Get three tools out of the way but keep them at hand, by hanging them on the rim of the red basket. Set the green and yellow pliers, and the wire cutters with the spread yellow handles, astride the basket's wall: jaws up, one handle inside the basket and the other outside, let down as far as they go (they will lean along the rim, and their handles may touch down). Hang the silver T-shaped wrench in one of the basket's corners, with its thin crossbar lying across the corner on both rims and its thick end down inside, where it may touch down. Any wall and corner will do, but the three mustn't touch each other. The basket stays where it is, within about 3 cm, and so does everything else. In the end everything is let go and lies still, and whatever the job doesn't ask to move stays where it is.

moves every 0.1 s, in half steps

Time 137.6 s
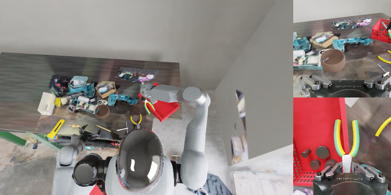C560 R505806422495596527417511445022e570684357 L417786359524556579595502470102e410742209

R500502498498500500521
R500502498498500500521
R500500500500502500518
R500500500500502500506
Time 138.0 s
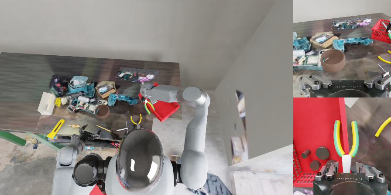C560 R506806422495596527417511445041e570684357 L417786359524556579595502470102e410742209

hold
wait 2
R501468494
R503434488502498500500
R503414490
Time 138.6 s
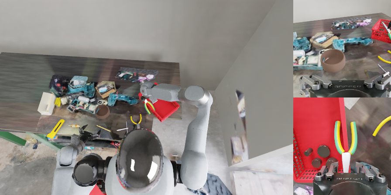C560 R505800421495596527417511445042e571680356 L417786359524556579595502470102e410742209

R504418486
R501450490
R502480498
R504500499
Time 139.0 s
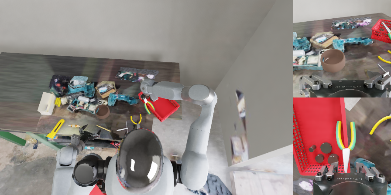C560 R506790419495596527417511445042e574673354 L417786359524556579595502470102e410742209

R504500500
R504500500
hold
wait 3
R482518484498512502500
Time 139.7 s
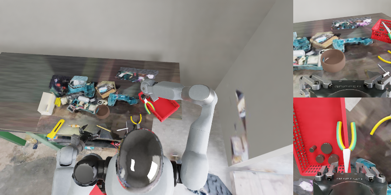C560 R506790419495596527416511447042e573674354 L417786359524556579595502470102e410742209

R464536467495522505500
R449546455493522505500
R453546456495522505500
R451544458495522505500e488558517
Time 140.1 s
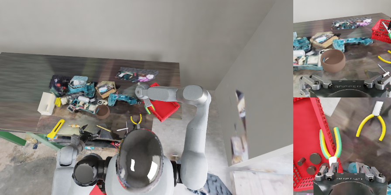C560 R498799411497597525408507462042e568679356 L417786359524556579595502470102e410742209

R457542456493520505500e496568516
R464528469495514505500
R472520480498512504500
R474520483498512504500e499546506
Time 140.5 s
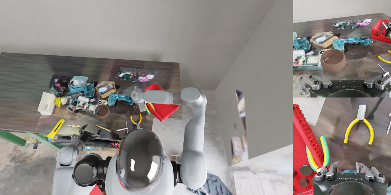C560 R492804405497597522404504472042e567687358 L417786359524556579595502470102e410742209

R476522481498512504500e505556505
R478518483498510504500
R483512488498508504500
R485510492500506502500e504538500
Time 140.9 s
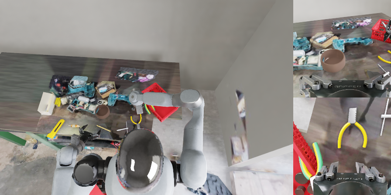C560 R489807402496598521403501477042e567694359 L417786359524556579595502470102e410742209

R489510495500506502500e508544501
R487510490498506504500
R491506495
R491506495500504502500
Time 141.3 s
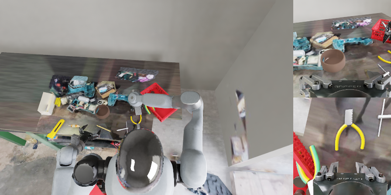C560 R488809401497598521402501480042e568700359 L417786359524556579595502470102e410742209

R489506495500504502500e504536499
R492504497e506534499
R494504497
hold
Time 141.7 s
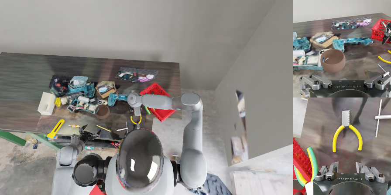C560 R486810400496598521402500482042e568704359 L417786359524556579595502470102e410742209

hold
hold
hold
R505510472
R513518445
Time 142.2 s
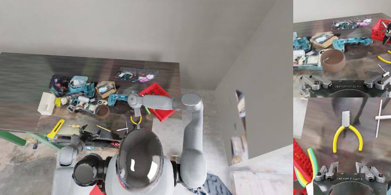C560 R487811398496598521401500483042e570705358 L417786359524556579595502470102e410742209

R512522437
R512522435e530540490
R513522431e532548488
R508522433
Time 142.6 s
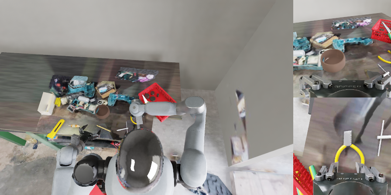C560 R490815386496598521402500483042e575711357 L417786359524556579595502470102e410742209

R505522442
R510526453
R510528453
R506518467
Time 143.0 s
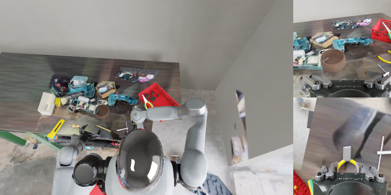C560 R492820377496598521402500482042e577714356 L417786359524556579595502470102e410742209

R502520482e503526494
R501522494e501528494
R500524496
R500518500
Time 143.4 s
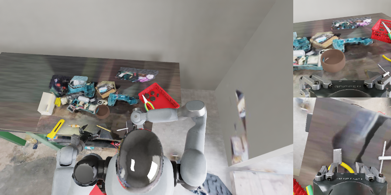C560 R492823376496598521402500482042e578718355 L417786359524556579595502470102e410742209

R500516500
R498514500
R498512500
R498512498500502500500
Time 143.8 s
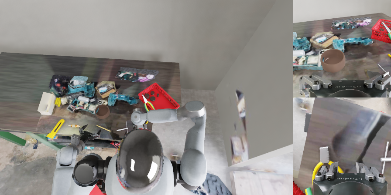C560 R492826376496598521402500483042e578720355 L417786359524556579595502470102e410742209

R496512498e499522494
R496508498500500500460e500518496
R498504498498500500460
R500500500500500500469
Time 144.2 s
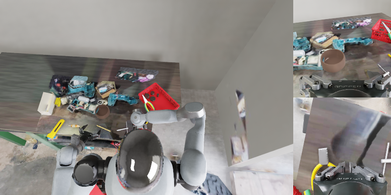C560 R492827376497598521401500483011e577722354 L417786359524556579595502470102e410742209

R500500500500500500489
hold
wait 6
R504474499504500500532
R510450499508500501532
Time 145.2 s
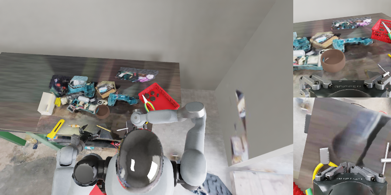C560 R493824376497597522401501483015e579721354 L417786359524556579595502470102e410742209

R529448497512500503538
R545460492514500504520
R561482483512500501510
R557496483510498501500
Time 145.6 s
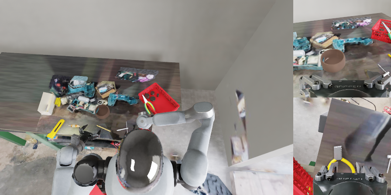C560 R502818374495595531401500483043e588716351 L417786359524556579595502470102e410742209

R542502487508500501500
R523514495
R510524499
R508530503
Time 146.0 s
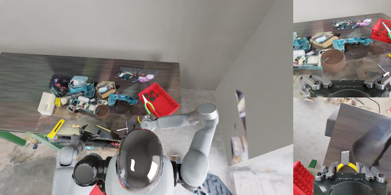C560 R506821373494594533402500483043e593717349 L417786359524556579595502470102e410742209

R505518505
R503514504
R500514504
R500516504
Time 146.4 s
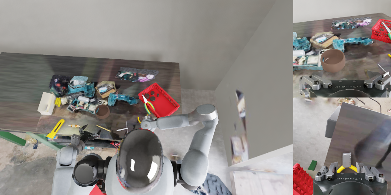C560 R506824374495594533401500483043e593718349 L417786359524556579595502470102e410742209

R500514504
R500512504
R500514504
R500512504
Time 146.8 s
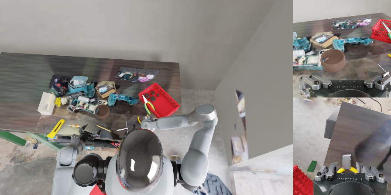C560 R506826374494594533401500483043e592719349 L417786359524556579595502470102e410742209

R500508502502500500460
R500504502502500500460
R498502500500500500468
R498500500500500500480
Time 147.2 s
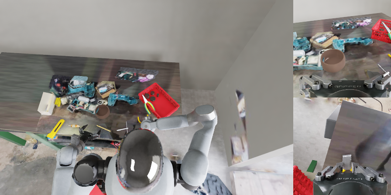C560 R507827375495594534401500483021e592720349 L417786359524556579595502470102e410742209

R498500500500500502480
R500500500500500500480
hold
hold
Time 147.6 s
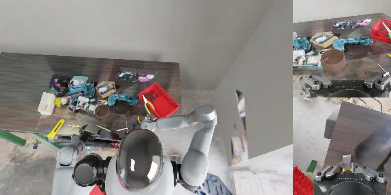C560 R506827374494594534401500483021e592719349 L417786359524556579595502470102e410742209

hold
hold
R500452500
R500404500
R495374509
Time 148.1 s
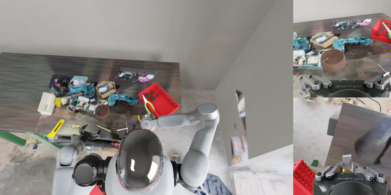C560 R507816374495594533401501484021e594715349 L417786359524556579595502470102e410742209

R497376508501500504490
R505406521497516510490
R516434534494528517490
R525464541492534519490
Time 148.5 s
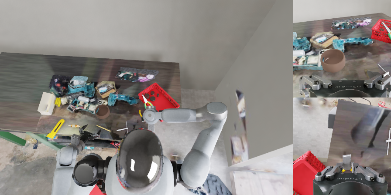C560 R509799377492595530400492496021e600707346 L417786359524556579595502470102e410742209

R527480544492536519490e537488476
R523488541492536519490e531492480
R527488544492536517490
R527488542490536519490
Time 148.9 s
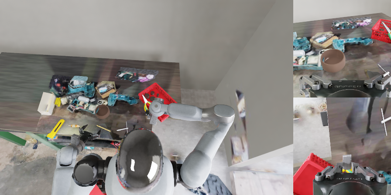C560 R513797384486596526405480522021e607706341 L417786359524556579595502470102e410742209

R525490541490536519490
R527490542490536519490
R525488541490536519490
R527488542492536519490
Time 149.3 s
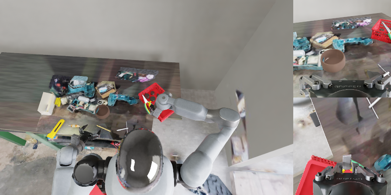C560 R518795391479595522417471547021e612709336 L417786359524556579595502470102e410742209

R525490541492536519490
R527490540490536519490
R527490542490536517490
R527490542490536517490
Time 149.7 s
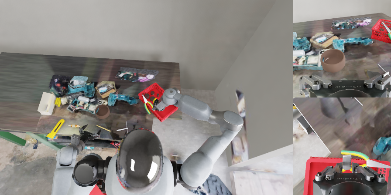C560 R522793398472594521435465568021e616711333 L417786359524556579595502470102e410742209

R525490541490536519490e513526479
R527490542492536519490e513528479
R527490540490536519490
R525490539490536519490
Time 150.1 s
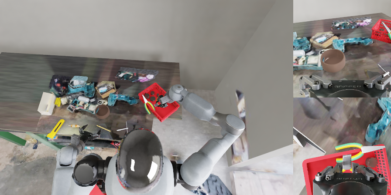C560 R527791406465591521459464584021e618715329 L417786359524556579595502470102e410742209

R527490542490536519490
R527490540490536519490
R529490540490536517490
R529490540490534517490
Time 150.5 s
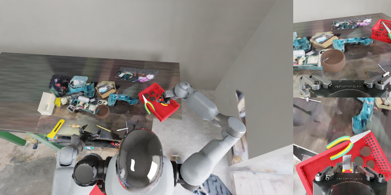C560 R531790412459588524483467593021e620718327 L417786359524556579595502470102e410742209

R527490540490534519490
R529490540492536519490e504526486
R529490540490536519490e502526486
R526492537490536519490
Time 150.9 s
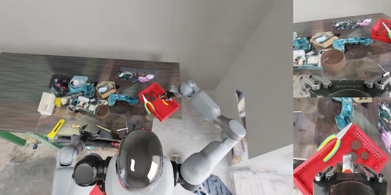C560 R535788419454584527510474596021e620722325 L417786359524556579595502470102e410742209

R527490542490536519490
R526490537490534519490
R529490540490536517490
R528490538490536517490
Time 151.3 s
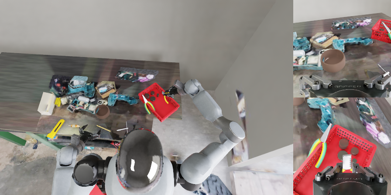C560 R541786428450580534540486590021e620726323 L417786359524556579595502470102e410742209

R524490537490534519490
R524490537490534519490
R526492537490534519490e506480501
R515494524495520511490e510466503
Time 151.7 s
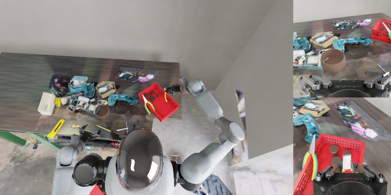C560 R545784434448576540561500579021e620726323 L417786359524556579595502470102e410742209

R524496521495518505490
R517492524495522509490
R521494523495520509490
R516498514498512504490
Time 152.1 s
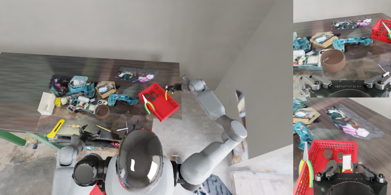C560 R547783438449574544570507571021e621721323 L417786359524556579595502470102e410742209

R515498512498510504490e505474505
R511496511495510505490e503474504
R516496514498512504490
R512496514498512504490
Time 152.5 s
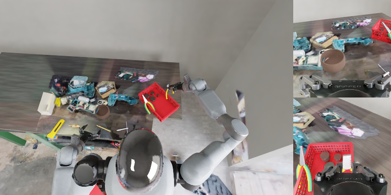C560 R549783440449573546575511565021e622718324 L417786359524556579595502470102e410742209

R507496509498510504490e501480504
R509496511498510504490e503474506
R511496511498508502490
R509496507
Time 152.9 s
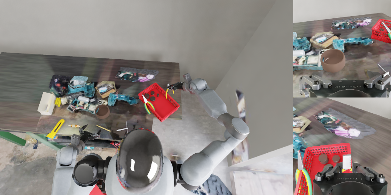C560 R550782442450573547579515560021e622716324 L417786359524556579595502470102e410742209

R504496502
R500496502
hold
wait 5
R500528502
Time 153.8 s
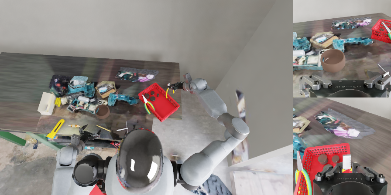C560 R551782442450573547579515560021e622716324 L417786359524556579595502470102e410742209

R502556502
R502578498
R502570496e488504513
R500556498496500500490e490496515
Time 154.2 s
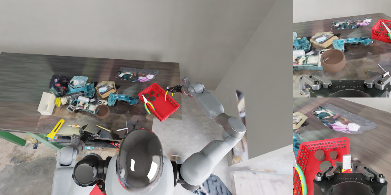C560 R550794443450573547579515560021e620718326 L417786359524556579595502470102e410742209

R504532500
R502524502
R500526500
R500532496e495494507
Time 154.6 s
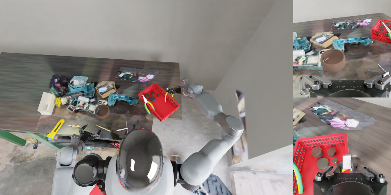C560 R550800443450573547579515559021e619719327 L417786359524556579595502470102e410742209

R500526496e497488508
R504518500
R504514500
R502514500
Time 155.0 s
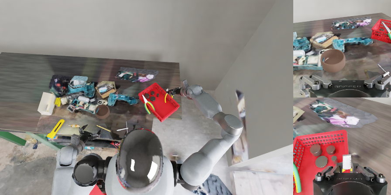C560 R551803443451573547579515559021e618718329 L417786359524556579595502470102e410742209

R500518498
R500518498
R500514498e497488508
R500508498e497484508
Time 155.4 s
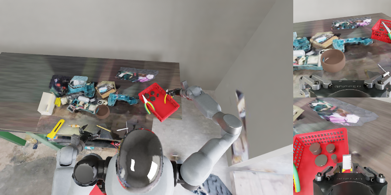C560 R550805443450573546579516559021e618718329 L417786359524556579595502470102e410742209

hold
hold
hold
R500502500502500500524
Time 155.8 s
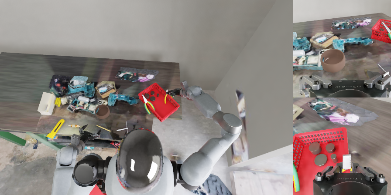C560 R551805443451573547579515560022e618716330 L417786359524556579595502470102e410742209

R500502500502500500524
R500502498500498500521
R502502498500500498506
hold
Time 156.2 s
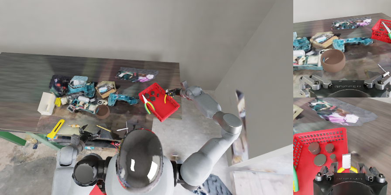C560 R551805443451573547579514560043e618716330 L417786359524556579595502470102e410742209

hold
hold
R514474488498500502500
R525448477
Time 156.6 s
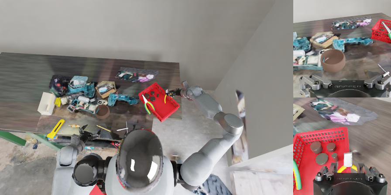C560 R552803441451574546579515560043e619715328 L417786359524556579595502470102e410742209

R533430476
R528430473
R512458481
R503482494
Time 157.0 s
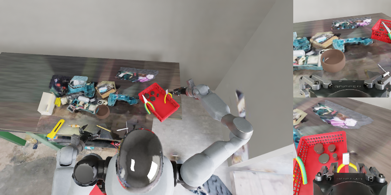C560 R557792437451573547579515559043e625710322 L417786359524556579595502470102e410742209

R494500497
hold
hold
R474500481500490498500
R453500460502480496500
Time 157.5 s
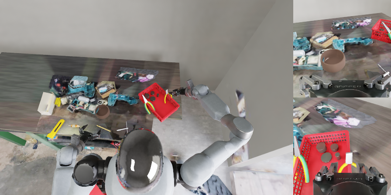C560 R554792435449574545576514563043e625710322 L417786359524556579595502470102e410742209

R438500450502474496500
R440502450502474498500
R441502452502476498500
R440504450502476496500
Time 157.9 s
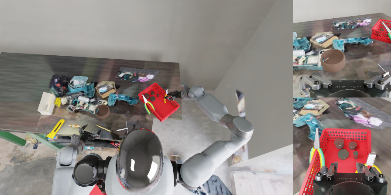C560 R543793425444574536565512575043e625708322 L417786359524556579595502470102e410742209

R460502469502484498500e495482509
R460504469502484498495e493482511
R454510462502480496495
R438510450502474496500
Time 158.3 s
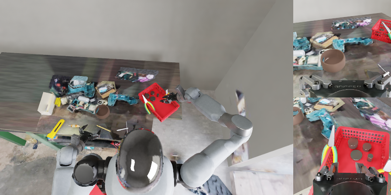C560 R534795417441575530554510583040e624706324 L417786359524556579595502470102e410742209

R460506469502484498500
R461506471502484498500
R452512462502478496500
R438512450502474496500
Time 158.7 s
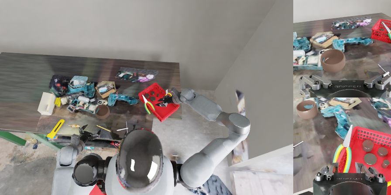C560 R525797410439576523543507590039e622706327 L417786359524556579595502470102e410742209

R462506469502484498500
R462508469502484498500
R454512462502480496500
R438514448502476496500
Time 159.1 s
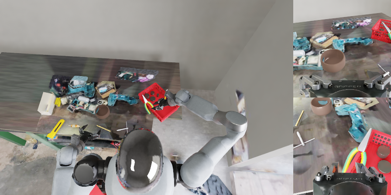C560 R517799403438577516531505595039e619706330 L417786359524556579595502470102e410742209

R462508469500484498500
R462510469500484498495
R456514464502480496495
R440518450502476498500
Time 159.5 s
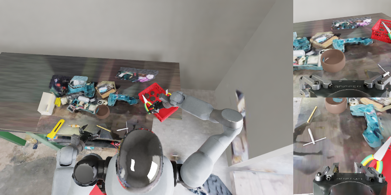C560 R510801397438578510521504598036e616706333 L417786359524556579595502470102e410742209

R462510467502484498500
R464514467502484498500
R456518462502480496500
R440520448500476496500
